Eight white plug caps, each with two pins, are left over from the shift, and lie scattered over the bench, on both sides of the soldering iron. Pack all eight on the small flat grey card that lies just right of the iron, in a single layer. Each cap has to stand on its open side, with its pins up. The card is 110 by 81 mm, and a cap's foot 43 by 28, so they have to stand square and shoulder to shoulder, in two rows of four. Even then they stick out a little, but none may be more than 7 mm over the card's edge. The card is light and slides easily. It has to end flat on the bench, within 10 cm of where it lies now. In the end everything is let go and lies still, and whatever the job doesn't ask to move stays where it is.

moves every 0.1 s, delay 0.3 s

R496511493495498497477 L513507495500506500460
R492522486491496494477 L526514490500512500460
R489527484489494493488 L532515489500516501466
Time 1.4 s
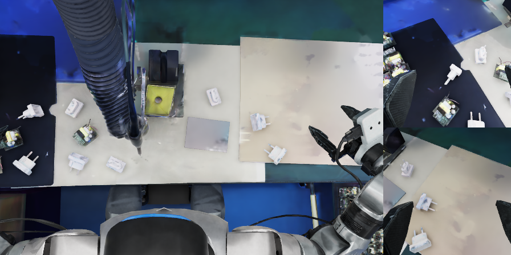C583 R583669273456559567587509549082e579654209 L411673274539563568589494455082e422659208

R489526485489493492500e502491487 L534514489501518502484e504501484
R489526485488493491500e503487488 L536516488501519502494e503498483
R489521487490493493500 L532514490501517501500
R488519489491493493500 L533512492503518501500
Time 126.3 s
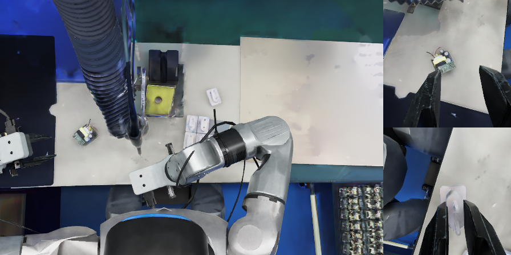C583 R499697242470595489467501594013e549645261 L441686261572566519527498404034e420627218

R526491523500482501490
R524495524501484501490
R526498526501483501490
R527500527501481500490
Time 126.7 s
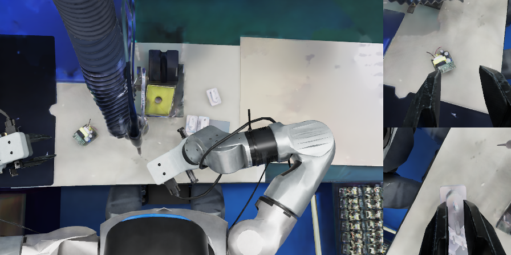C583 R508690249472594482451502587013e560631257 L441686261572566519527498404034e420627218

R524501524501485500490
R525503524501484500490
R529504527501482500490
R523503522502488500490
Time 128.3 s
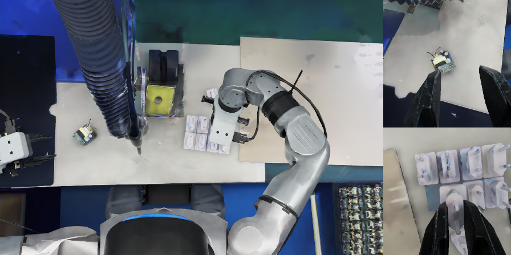C583 R534700271493594466403502526013e560639257 L441686261572566519527498404034e420627218

R502507504
R503507504502500500490
R503506504502500500490
R502503504
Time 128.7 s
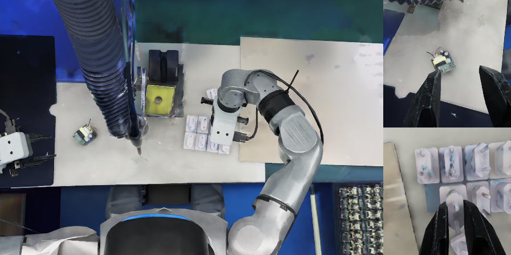C583 R534704271494593465402502522013e558642258 L441686261572566519527498404034e420627218

R502500504
R502499504
R502499504
R502499504
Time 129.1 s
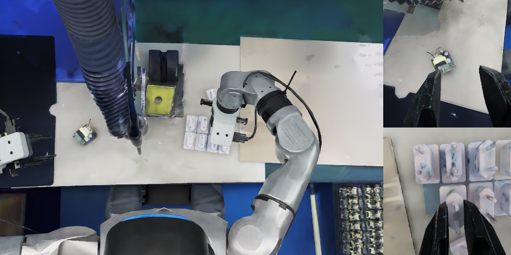C583 R535706271495594466402502520013e557643258 L441686261572566519527498404034e420627218

R501499504
R501499503
R501499502
hold
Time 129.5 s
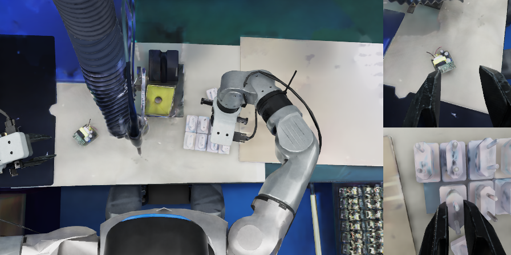C583 R535706271494594466402502521013e557643258 L441686261572566519527498404034e420627218

hold
R500500501
R499501500500500501490
R499503500
R499506499
R499507498
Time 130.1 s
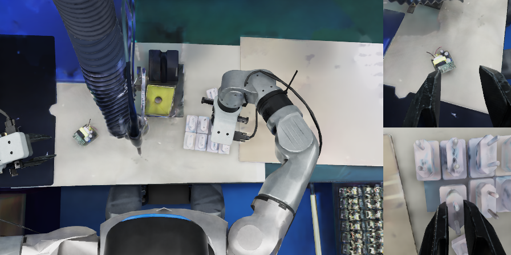C583 R535706272494594466402502522013e557643258 L441686261572566519527498404034e420627218

R498507497
R498505497
R497505497
R498504497
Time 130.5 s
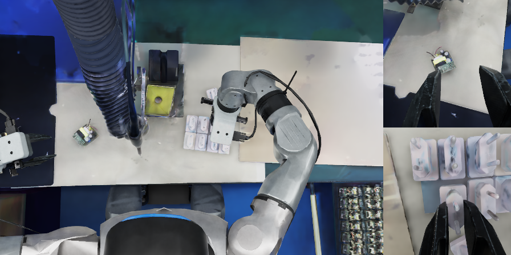C583 R534707272493594467402500522013e557644258 L441686261572566519527498404034e420627218

R499503497
R499502498
R499502498
R500502498
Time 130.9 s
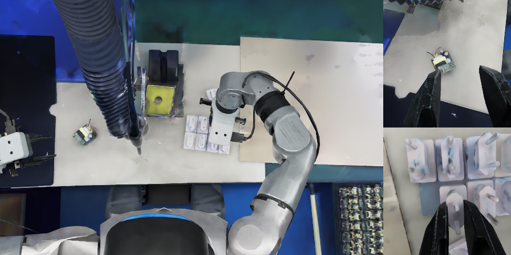C583 R534708272493594467402501522013e557645258 L441686261572566519527498404034e420627218

R500502498
hold
hold
hold
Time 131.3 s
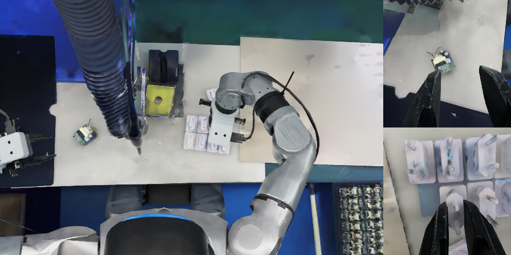C583 R534708271493594467402501522013e557645258 L441686261572566519527498404034e420627218

hold
R500500500500500500514
R500500500500500500507
hold
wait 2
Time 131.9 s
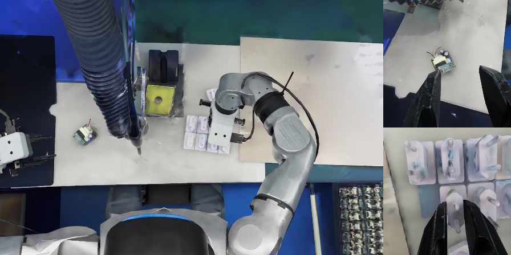C583 R534709271493594467402501522018e557645258 L441686261572566519527498404034e420627218

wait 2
R500498500
R500495500
R500491500500499500500
R500487501
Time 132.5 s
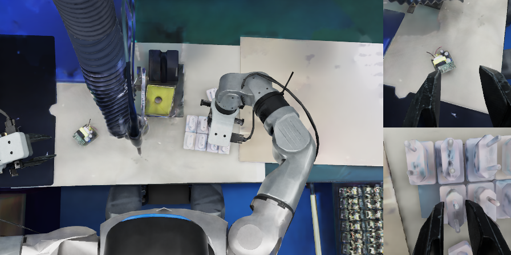C583 R534709271493594467402501522019e557645258 L441686261572566519527498404034e420627218

R500484502
R500483501501499500500
R500486502502498500500
R499489503502498499500
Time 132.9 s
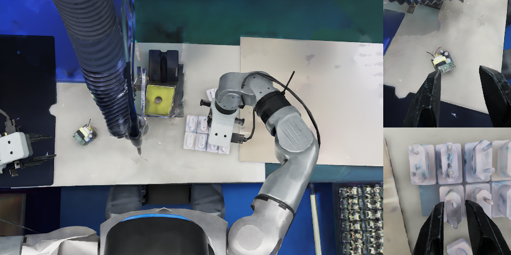C583 R533706271494594466402501521019e558643258 L441686261572566519527498404034e420627218

R499491514504495499500
R500490523507493499500
R502492531510489499500
R503494532511488499500
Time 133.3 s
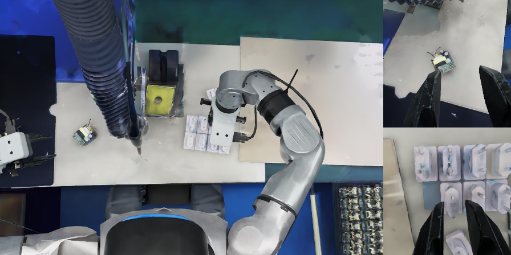C583 R533702272495595468402501518019e558641258 L441686261572566519527498404034e420627218

R503495530510489499500
R505496520506494499500
R505496516506494499500
R504497515507493500500
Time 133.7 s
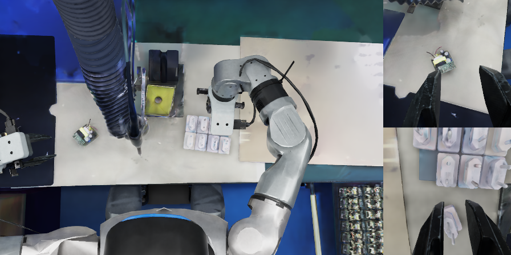C583 R533700281499597477400500504019e552640261 L441686261572566519527498404034e420627218

R502497516508491500500
R503497514507493499500
R503497512506494499500
R503497511507493499500
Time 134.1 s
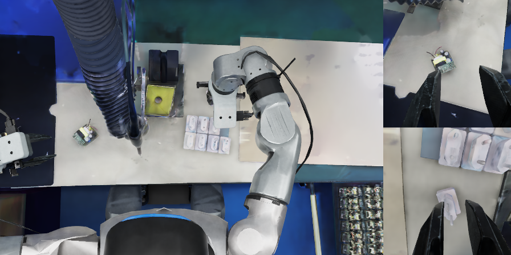C583 R533700286500599485400500496019e548640262 L441686261572566519527498404034e420627218

R502497511509490500500
R501497512510488500500
R501497510508491500500
R502498506504496499500
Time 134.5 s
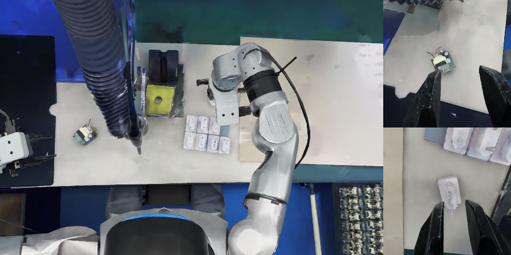C583 R533700290501600492401500487019e547639263 L441686261572566519527498404034e420627218

R502498504
R502498503
R501498502
R501498502
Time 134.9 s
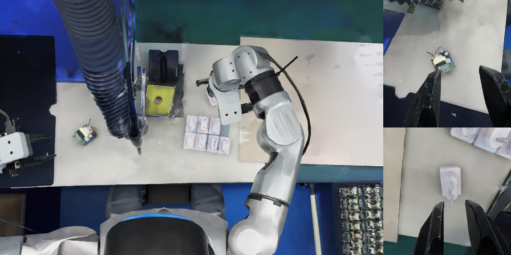C583 R533700292501600499402501478019e549638262 L441686261572566519527498404034e420627218

R501498502
R501498502
hold
hold
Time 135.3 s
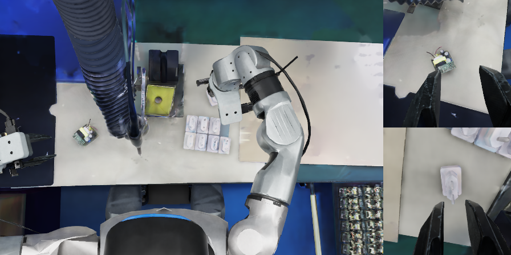C583 R533700293501600499402501478019e549638262 L441686261572566519527498404034e420627218

hold
hold
R501509499500500500514
R501517499500500500514
R501521499500500500507
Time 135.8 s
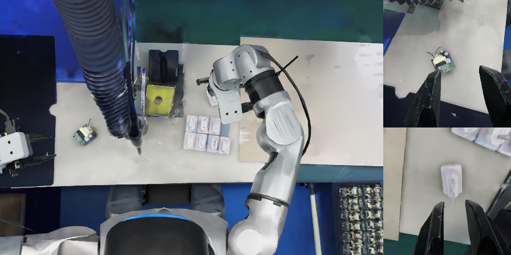C583 R533699293501600500402501478019e549638262 L441686261572566519527498404034e420627218

R501519499
R502515499
R502513499
R501512498
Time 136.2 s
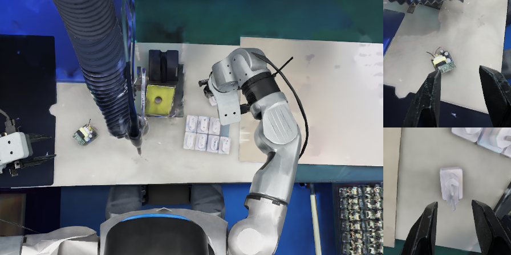C583 R533704293501600500403500478032e548640262 L441686261572566519527498404034e420627218

R501512498
R501511498
R501511498
R502508498
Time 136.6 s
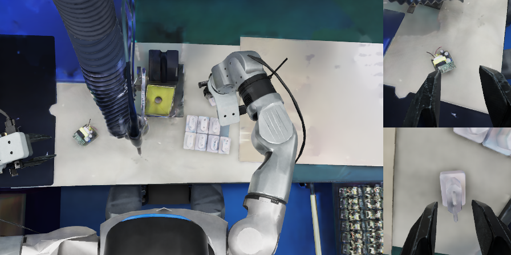C583 R534707293501600500403501478032e547642262 L441686261572566519527498404034e420627218

R502506498
R501504498
R501504498
R500504498
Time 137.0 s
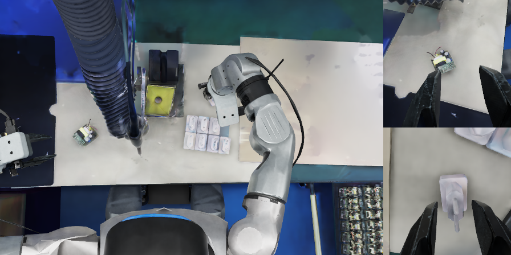C583 R534709293501600500403501478032e546643262 L441686261572566519527498404034e420627218

R501503498
R501502498
hold
hold
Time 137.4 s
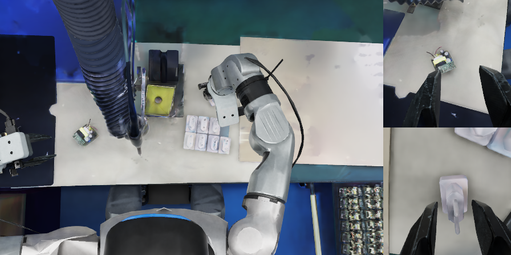C583 R534710293501600500402501478032e546643262 L441686261572566519527498404034e420627218

hold
hold
R499500500500500501467
R499500500500500501467
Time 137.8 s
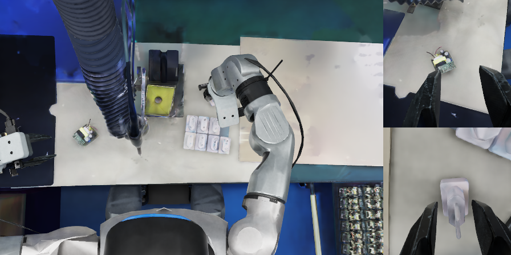C583 R534711292501600500402501478032e546643262 L441686261572566519527498404034e420627218

R499500500500500500482
R500500500500500500488
R500500500500500500488
R499500500500500500488
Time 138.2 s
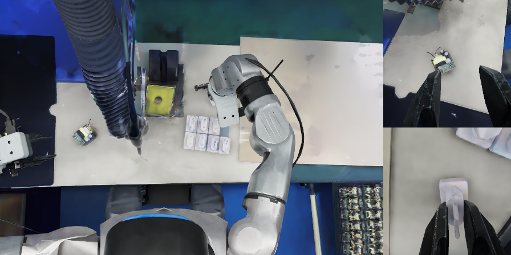C583 R534710292501600500402501478012e547643262 L441686261572566519527498404034e420627218

R500488500
R500476500500502500490
R499466497500506501490
R497462494500510502490
R497468487500510503490
R498476482500509503490
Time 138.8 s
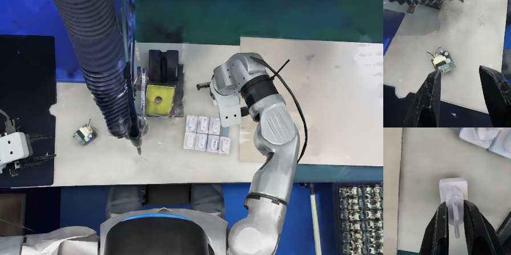C583 R536706292503600500402502481013e549641262 L441686261572566519527498404034e420627218

R502486472500510503490
R506494464499512502490
R505497467499511502490
R501502472500510502490
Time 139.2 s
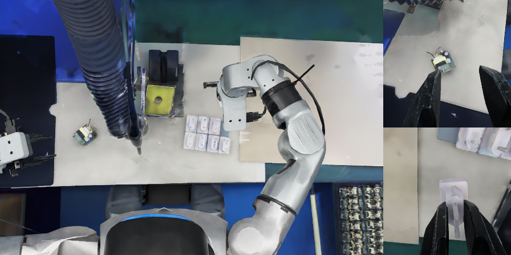C583 R538696288502600500400502494013e559637257 L441686261572566519527498404034e420627218

R502506477501510502490
R501505485501507501490
R499506494502506501490
R499510497502506501490
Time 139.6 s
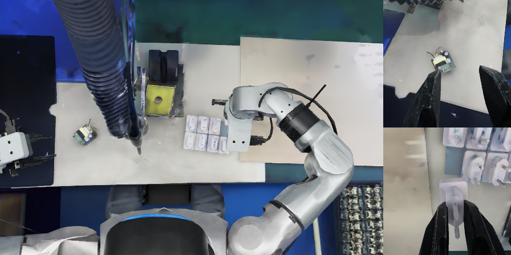C583 R542696276501600498400502509013e569636250 L441686261572566519527498404034e420627218

R500513498501506501490
R500512501501504501490e501512497
R500510501e500511498
R499508503502502500490
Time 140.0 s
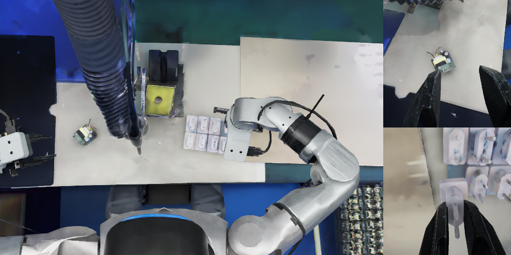C583 R542700272501600499401501517013e572637246 L441686261572566519527498404034e420627218

R499506505
R499507503
R499508502501502501490
R499506501
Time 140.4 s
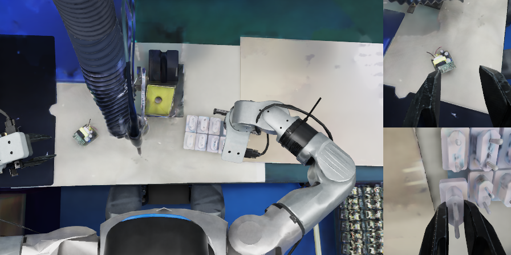C583 R542704271500600499402501520013e572640246 L441686261572566519527498404034e420627218

R499503501
hold
hold
hold
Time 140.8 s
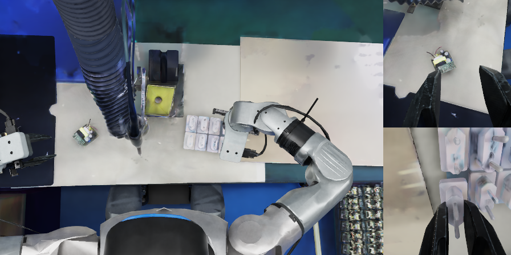C583 R542706272500600499402500522013e572641246 L441686261572566519527498404034e420627218

R499502501
R499504501500499500490
R499505501
R500506500
R499506498
R498506498
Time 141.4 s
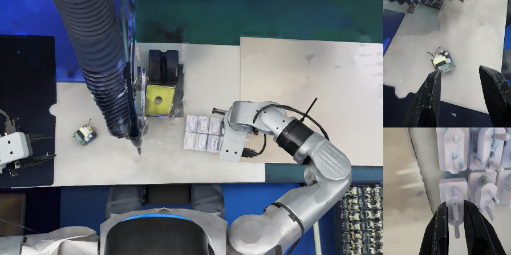C583 R542707272500600500402500522013e571642246 L441686261572566519527498404034e420627218

R497505498
R497503498
R498502499
R498501499
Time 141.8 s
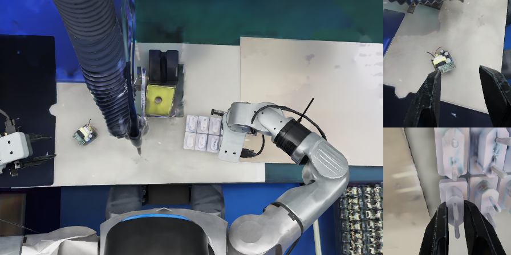C583 R542709272500600499402500521013e571643246 L441686261572566519527498404034e420627218

hold
hold
hold
hold
